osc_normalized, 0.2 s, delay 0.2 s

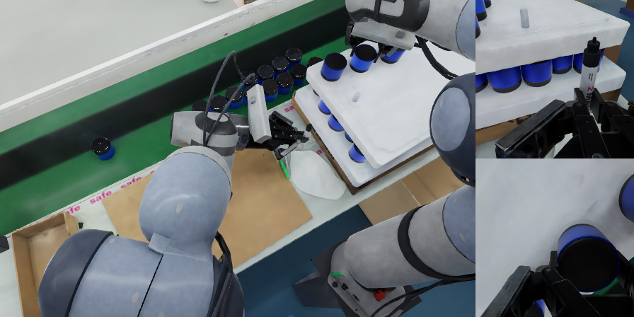R 453 -580 237, -2 0 -100, 76 65 -2, 60. L 345 -321 178, -35 -87 -35, -93 37 0, 13. Camera 74 23 970, 35 -19 -92, -48 -88 0

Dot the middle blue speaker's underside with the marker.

[-0.055, 0.111, 0.181, 0.000, 0.000, 0.000, 0.55, 0.000, 0.000, 0.000, 0.000, 0.000, 0.000, 0.99]
